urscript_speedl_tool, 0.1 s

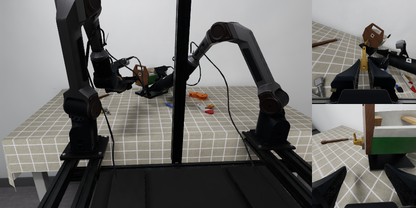R -30 321 976, -62 52 58, 69 0 73, 100. L -129 259 862, 18 37 91, 92 -39 -2, 18. Camera 375, 0 37 93, 100 0 0

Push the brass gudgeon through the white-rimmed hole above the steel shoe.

speedl(in_tool([0.000, 0.000, 0.000, 0.00, 0.00, 0.00]), a=5) # right
rq_move(0) # right
speedl(in_tool([0.057, -0.013, 0.049, -0.32, -0.09, 0.20]), a=5) # left
rq_move(255) # left
